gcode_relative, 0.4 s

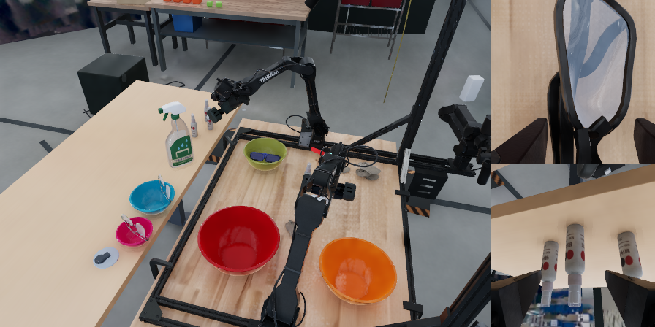R 466 -401 135, 67 -24 -71, 33 94 -1, 73. L -72 -86 58, 0 -37 -93, -100 3 -1, 39. Camera -33 887 981, 21 -74 -64, -96 -27 0

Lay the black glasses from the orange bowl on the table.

T1 G91 G1 X0.0 Y0.0 Z0.0 A0.0 B0.0 C0.0 S73.9
T2 G91 G1 X3.0 Y-1.9 Z-3.7 A0.2 B-0.3 C0.4 S32.6
